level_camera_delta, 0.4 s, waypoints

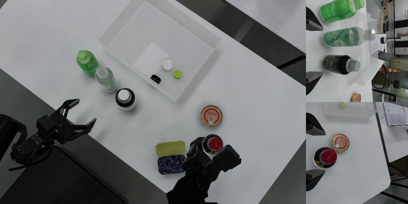R 164 852 12, 41 78 48, 66 11 -74, 67. L -212 916 135, 67 42 61, 67 0 -74, 77. Camera 1027, 0 98 18, 100 0 0

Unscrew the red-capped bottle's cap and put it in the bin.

R510503502492498490499 L500500500500500500501
